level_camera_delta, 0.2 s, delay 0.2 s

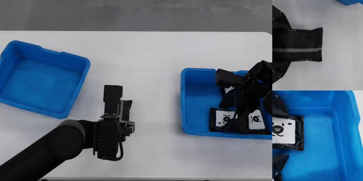R 291 828 326, -29 94 -15, 14 20 97, 85. L -61 808 300, 3 89 46, 100 0 -6, 70. Camera 845, 0 89 46, 100 0 0

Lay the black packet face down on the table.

R503505502513500498499 L501516500500500500460
